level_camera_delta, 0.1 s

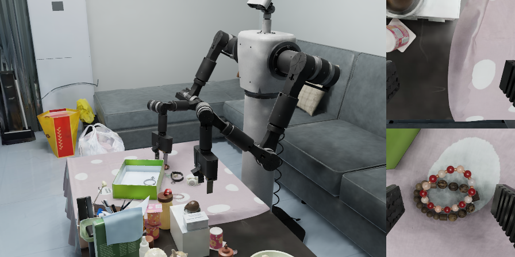R -171 867 1890, -6 100 -8, -62 2 79, 70. L 47 725 1344, 0 100 2, -36 -2 93, 80. Camera 916, 0 34 94, 100 0 0

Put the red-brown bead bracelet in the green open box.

R500504500500499500501 L500500500500500500500
